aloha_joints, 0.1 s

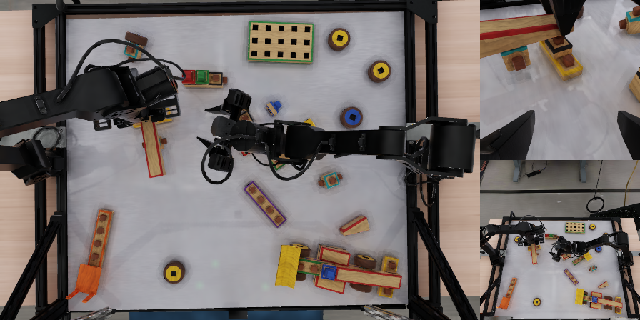R joints -6 117 63 21 10 4, 85 68 62, 26 80 -53, 96 -29 3, 61. L joints 24 94 63 -59 0 -76, 109 205 66, 0 0 -100, -17 99 0, 31. Camera 0 -11 858, 0 0 -100, -1 -100 0
[0.417, 1.647, 1.095, -1.036, -0.007, -1.332, 0.39, -0.102, 2.045, 1.101, 0.372, 0.180, 0.075, 0.77]

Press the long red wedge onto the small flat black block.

[0.422, 1.654, 1.089, -1.027, -0.007, -1.355, 0.00, -0.098, 2.042, 1.102, 0.368, 0.179, 0.072, 0.78]
